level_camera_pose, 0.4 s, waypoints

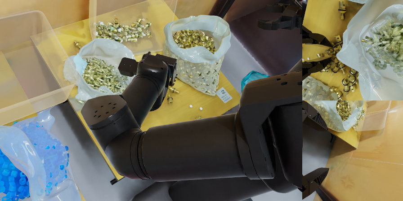R 609 693 825, -68 56 47, 56 -1 83, 94. L 257 859 496, 30 95 9, 30 -18 94, 28. Camera 884, 22 85 48, 97 -25 0
R652673456432556547556499583094 L564715374530595509530482594028

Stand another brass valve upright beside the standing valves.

L565716374530595508531483594006
